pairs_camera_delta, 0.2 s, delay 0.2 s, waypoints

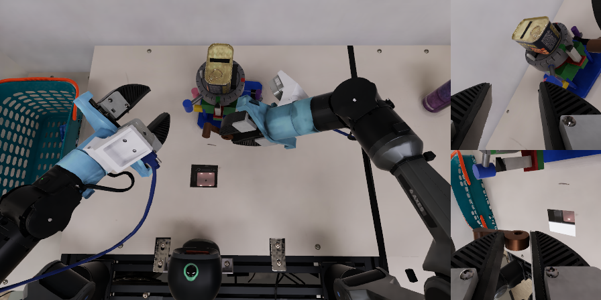R 12 -33 543, -73 12 67, 65 41 64, 26. L -133 -81 485, 45 -66 59, 48 74 47, 47. Camera 685, -1 -29 -96

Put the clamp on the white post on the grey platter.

R: position x=+27 y=-47 z=-48 rotation rx=-0.3 ry=-9.6 rz=+17.7 grip=-26 | L: position x=+41 y=-23 z=-26 rotation rx=+18.5 ry=-0.4 rz=+11.0 grip=-1
